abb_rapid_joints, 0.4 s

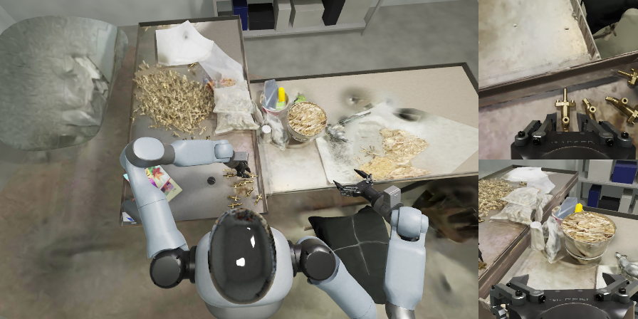R joints -128 50 109 123 50 -34 -51, 305 -441 260, 75 33 -58, 41 -91 1, 103. L joints 137 73 -75 -94 -70 17 26, 407 -60 18, -8 -41 -91, -98 20 0, 29. Camera 17 -1 1219, 37 -1 -93, -5 -100 -1
T_ROB_R: MoveAbsJ [-128.1,50.2,108.9,122.9,50.5,-34.3,-51.5], vmax, fine, tool0;
T_ROB_R: g_MoveTo 103.2;
T_ROB_L: MoveAbsJ [137.0,72.8,-75.4,-93.6,-70.1,17.3,26.3], vmax, fine, tool0;
T_ROB_L: g_MoveTo 28.9;

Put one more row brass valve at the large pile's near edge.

T_ROB_L: MoveAbsJ [137.5,72.9,-75.4,-93.5,-69.8,17.2,25.6], vmax, fine, tool0;
T_ROB_L: g_MoveTo 0.0;
